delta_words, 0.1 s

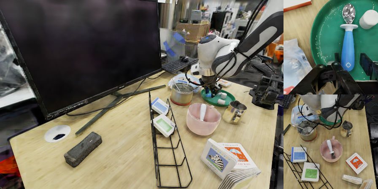R 418 409 687, 39 90 17, 40 0 -92, 40. Camera 439, 2 53 85, 100 -3 0

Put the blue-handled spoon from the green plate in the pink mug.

R right 1 down 5 away 2 tipaway 0 close 1
